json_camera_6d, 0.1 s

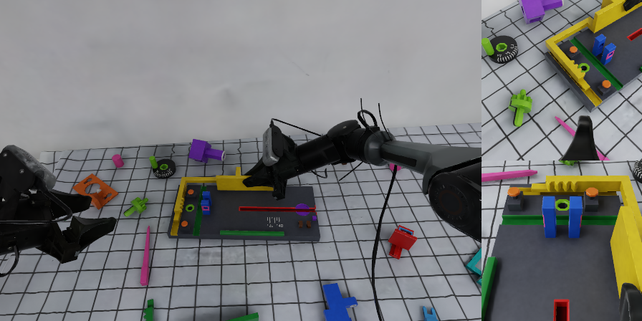R 19 41 659, -82 36 44, 5 -73 68, 8. L -220 80 447, 52 0 86, 77 43 -46, 59. Camera 577, -4 -69 -72
{"right": {"position": [0.019, 0.041, 0.659], "rotation": [-0.566, -0.581, -0.585, 0.048, -0.732, 0.680], "gripper": 0.008}, "left": {"position": [-0.220, 0.080, 0.447], "rotation": [0.369, -0.901, -0.227, 0.773, 0.433, -0.464], "gripper": 0.059}}

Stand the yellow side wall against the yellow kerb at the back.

{"right": {"position": [0.016, 0.042, 0.665], "rotation": [-0.565, -0.585, -0.582, 0.053, -0.729, 0.682], "gripper": 0.000}, "left": {"position": [-0.220, 0.080, 0.447], "rotation": [0.369, -0.901, -0.226, 0.773, 0.433, -0.464], "gripper": 0.060}}
